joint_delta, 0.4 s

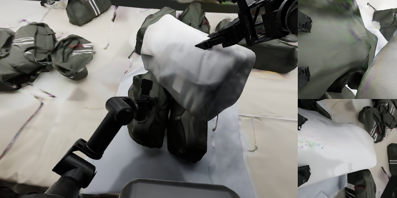R joints -105 -37 73 -77 -77 70 21, 629 -107 568, 45 51 -74, 75 -66 0, 45. L joints -26 16 -28 -100 57 59 45, 574 74 222, 70 -11 -70, -15 -99 1, 46. Camera 143 36 957, 49 6 -87, 11 -99 0

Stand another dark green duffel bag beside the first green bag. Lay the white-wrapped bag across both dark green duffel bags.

R500500502501499503500455 L494516466518515468503455
